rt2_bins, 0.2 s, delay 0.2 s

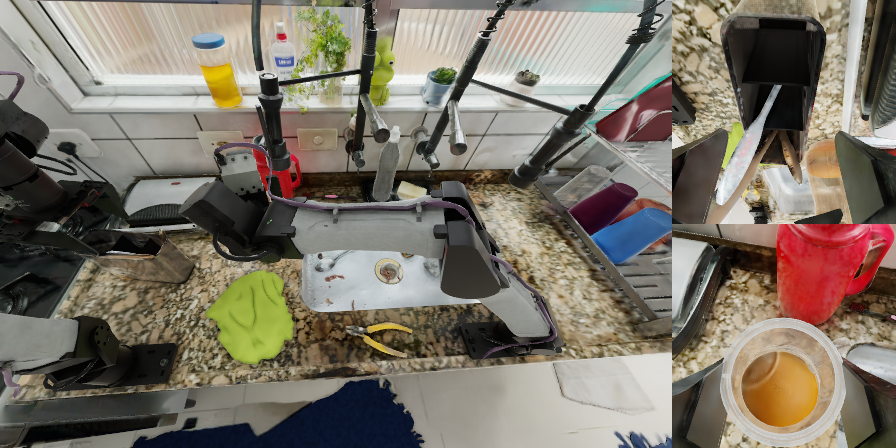R 286 145 161, 94 19 -29, 20 -98 3, 77. L 219 432 163, 0 3 -100, 99 -14 -1, 87. Camera -83 0 561, 60 -7 -79, -7 -100 3

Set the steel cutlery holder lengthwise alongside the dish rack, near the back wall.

0 125 127 132 127 128 128 152 128 128 128 128 128 128 0
